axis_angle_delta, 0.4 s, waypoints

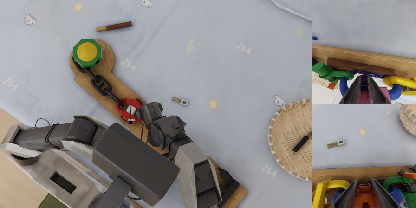R 282 -41 76, 23 -25 -94, -13 -97 22, 28. L 222 -56 58, 67 -24 -71, 10 97 -23, 13. Camera 167 -38 1190, 15 11 -98, 58 -82 0

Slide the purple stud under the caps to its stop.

right position: 0.0 0.0 0.0; rotation: -0.78 0.52 0.34 0.1; gripper: 2.8
left position: 0.1 0.9 -0.2; rotation: 0.56 0.04 -0.83 0.4; gripper: 0.0
